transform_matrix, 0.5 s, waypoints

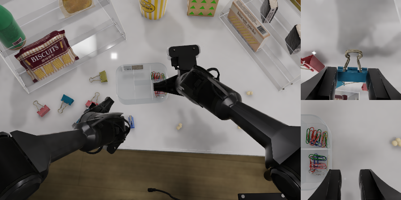R 352 -67 82, 42 5 -91, 12 -99 0, 18. L 259 198 30, 32 48 -82, -82 57 1, 31. Camera 7 6 850, 36 1 -93, 4 -100 0
right matrix: 0.901 0.121 0.417 0.352 0.110 -0.993 0.050 -0.067 0.420 0.001 -0.908 0.082; gripper: 0.018
left matrix: -0.468 -0.823 0.323 0.259 -0.671 0.569 0.476 0.198 -0.576 0.006 -0.818 0.030; gripper: 0.031

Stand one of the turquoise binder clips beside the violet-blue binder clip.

right matrix: 0.901 0.121 0.416 0.352 0.110 -0.993 0.049 -0.067 0.419 0.001 -0.908 0.082
left matrix: -0.461 -0.817 0.346 0.259 -0.675 0.576 0.462 0.196 -0.576 -0.021 -0.817 0.037; gripper: 0.028
